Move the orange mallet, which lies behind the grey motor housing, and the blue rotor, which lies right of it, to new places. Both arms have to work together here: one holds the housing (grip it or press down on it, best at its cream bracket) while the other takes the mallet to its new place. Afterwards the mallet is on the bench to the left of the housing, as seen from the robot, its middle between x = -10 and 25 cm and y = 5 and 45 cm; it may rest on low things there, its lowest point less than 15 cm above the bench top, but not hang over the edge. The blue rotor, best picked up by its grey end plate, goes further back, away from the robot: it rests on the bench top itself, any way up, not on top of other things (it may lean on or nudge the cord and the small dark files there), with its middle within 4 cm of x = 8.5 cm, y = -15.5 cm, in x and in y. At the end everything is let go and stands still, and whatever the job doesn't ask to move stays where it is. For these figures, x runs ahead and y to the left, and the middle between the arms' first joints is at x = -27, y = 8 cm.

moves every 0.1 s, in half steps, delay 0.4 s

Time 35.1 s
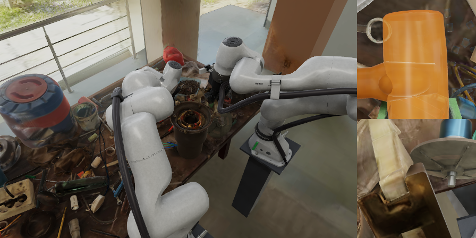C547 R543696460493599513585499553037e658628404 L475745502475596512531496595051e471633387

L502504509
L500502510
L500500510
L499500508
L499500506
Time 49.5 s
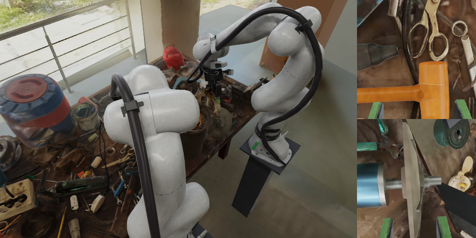C547 R553723489521582447528443423042e601598448 L454725442478596483426495567065e486602350

R486528483501500507500
R483520491502500509500
R481514492502500509500
R479512493500500510500
R481510495499498508500
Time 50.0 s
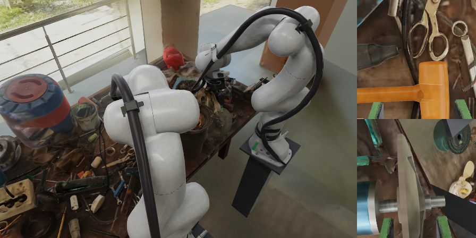C547 R556731483522582448527443422042e601598448 L454725442478596483426495567065e486602350

R481510495501498507460
R481510495501498507460
R485508494501500507461
R492506496499500506471
R497502500500500503480
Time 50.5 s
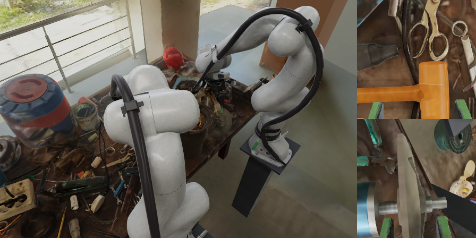C547 R556732483521583448528444422039e601598448 L454725442478596483426495567065e486602350

R500500500498500501486
R500500500498500501486
R500500500498500501486
hold
hold
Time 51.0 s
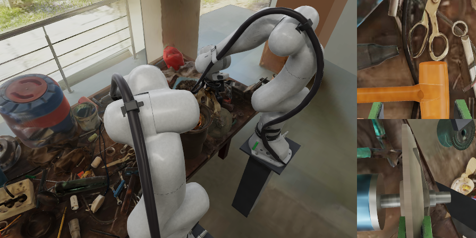C547 R554733482519583448529444422015e601598449 L454725442478596483426495567065e486602350

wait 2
R497494500
R497486500
R486468505500504500490
R476450508500510500490
R469444512500512500490
R463438514500514500490
R467440513500512497490
R471440512502510496490
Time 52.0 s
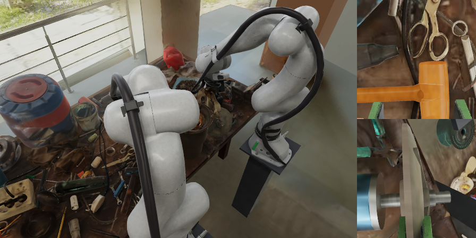C547 R554733482518583447529444422015e601598449 L454725442478596483426495567065e486602350

R477442510501508494490
R482444509499506496490
R482444509499506496490
R482444509499506496490
R485446504499504496490
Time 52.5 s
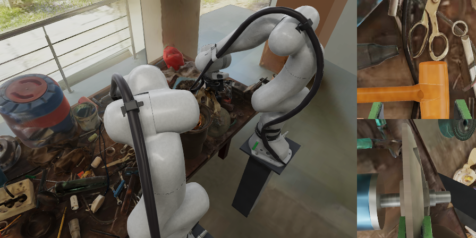C547 R552732483515583447527445421015e601598449 L454725442478596483426495567065e486602350

R496454495496502495490
R508468484495500494490
R517484476492498493490
R518496478492498493490
R515504483495498496490
